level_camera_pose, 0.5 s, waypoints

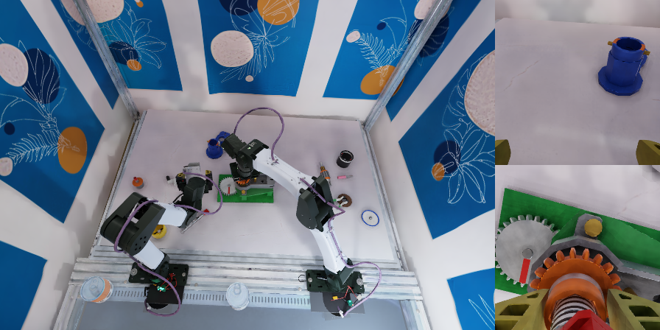R 5 875 523, -7 96 27, 97 0 25, 35. L -189 900 539, -12 34 93, 99 1 12, 81. Camera 991, 2 84 55, 100 -3 0
R501719381493596527597500525035 L453725385488534593599501512081

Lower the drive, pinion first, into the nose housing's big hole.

R502714380491595530597501524021
